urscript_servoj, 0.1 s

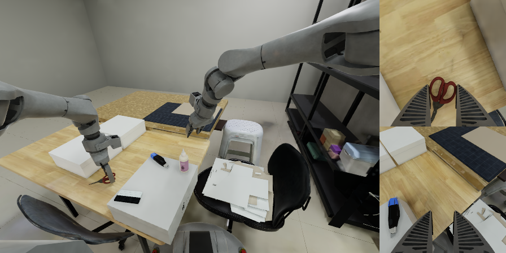R joints 25 -21 -120 -79 135 -38 -25, 413 24 217, 44 25 -86, 50 -87 0, 49. L joints -10 48 126 -62 -51 45 -49, 298 438 45, 0 0 -100, -72 -70 0, 61. Base. Camera -233 26 628, 87 2 -50, 1 -100 -2
servoj([0.4330, -0.3586, -2.0941, -1.3842, 2.3637, -0.6575, -0.4330]) # right
rq_move(152) # right
servoj([-0.1776, 0.8413, 2.2055, -1.0905, -0.8832, 0.7823, -0.8627]) # left
rq_move(125) # left
set_base([0.000, 0.000, 0.0000])

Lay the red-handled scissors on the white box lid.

rq_move(148) # right
servoj([-0.1991, 0.8476, 2.2124, -1.1147, -0.8791, 0.8025, -0.8695]) # left
rq_move(136) # left
set_base([0.000, 0.000, 0.0002])
